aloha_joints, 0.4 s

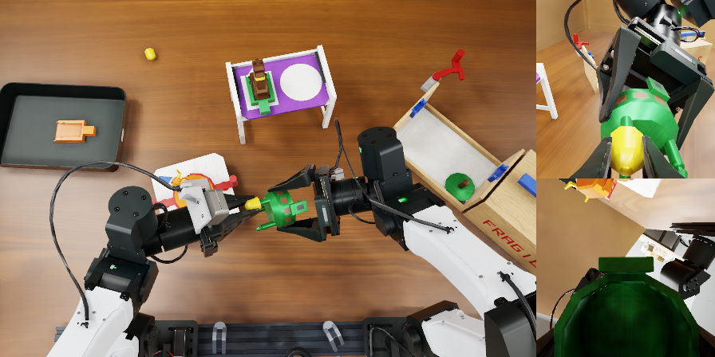R joints 21 79 35 1 -69 107, 208 1 177, -10 96 -26, -85 -22 -48, 64. L joints -13 52 15 19 55 12, 206 51 200, 32 -93 -17, -94 -33 4, 20. Camera 29 22 903, 30 0 -95, -1 -100 0
[-0.235, 0.900, 0.266, 0.332, 0.952, 0.211, 0.21, 0.360, 1.385, 0.609, 0.009, -1.196, 1.864, 0.67]

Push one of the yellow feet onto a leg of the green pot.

[-0.235, 0.901, 0.268, 0.335, 0.942, 0.202, 0.36, 0.359, 1.378, 0.606, 0.018, -1.188, 1.871, 0.54]
